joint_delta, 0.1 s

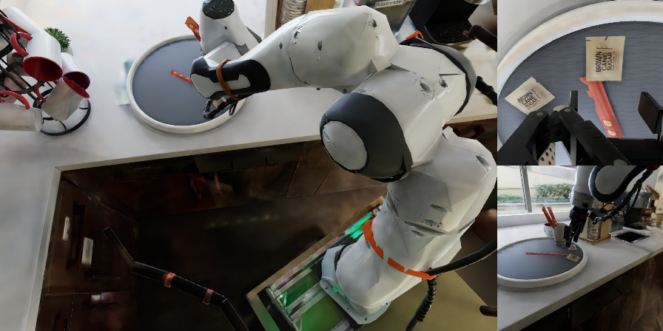R joints -6 20 9 -109 -8 143 5, 688 32 103, 23 1 -97, -3 100 0, 62. Camera 115 271 817, 35 -22 -91, -55 -84 -1

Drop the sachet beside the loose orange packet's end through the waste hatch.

R496538504501502541466501
